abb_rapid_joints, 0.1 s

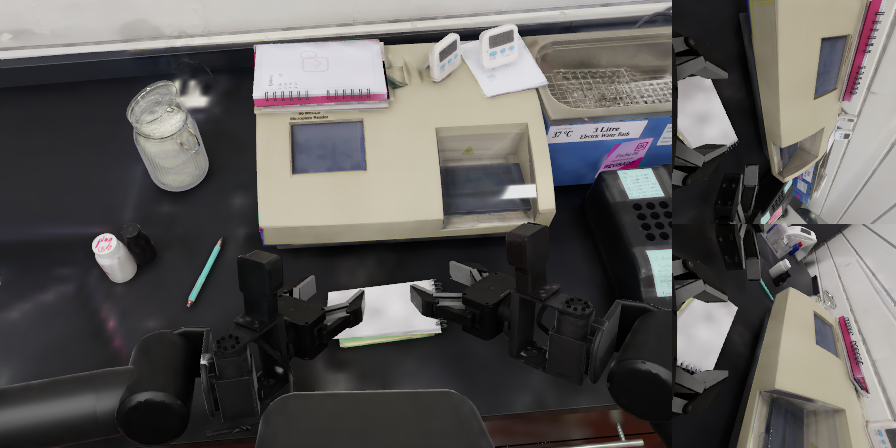R joints 2 -46 1 -139 -78 51 -10, 394 -104 112, 59 69 -43, 61 -72 -32, 78. L joints -48 63 -78 -144 85 2 48, 376 33 115, 73 -53 -42, -43 -84 32, 77. Camera 5 7 859, 54 3 -84, 2 -100 -3
T_ROB_R: MoveAbsJ [2.4,-45.7,1.0,-138.6,-78.2,51.3,-9.8], vmax, fine, tool0;
T_ROB_R: g_MoveTo 78.1;
T_ROB_L: MoveAbsJ [-47.6,63.5,-77.9,-144.2,85.4,2.1,48.3], vmax, fine, tool0;
T_ROB_L: g_MoveTo 76.6;

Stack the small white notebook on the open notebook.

T_ROB_R: MoveAbsJ [6.8,-45.1,1.1,-138.8,-73.5,49.0,-6.6], vmax, fine, tool0;
T_ROB_R: g_MoveTo 76.7;
T_ROB_L: MoveAbsJ [-43.2,63.7,-77.9,-143.2,81.6,1.1,46.8], vmax, fine, tool0;
T_ROB_L: g_MoveTo 76.3;
